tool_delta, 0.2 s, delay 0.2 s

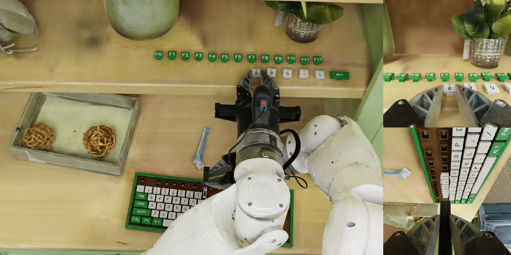R 52 1076 546, -72 69 10, -12 1 -99, 15. L 132 831 627, 4 16 99, 100 0 -5, 16. Camera 1196, 1 85 53, 100 -2 0

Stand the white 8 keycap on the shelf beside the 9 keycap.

R500500500500500500485 L498499500500499500513
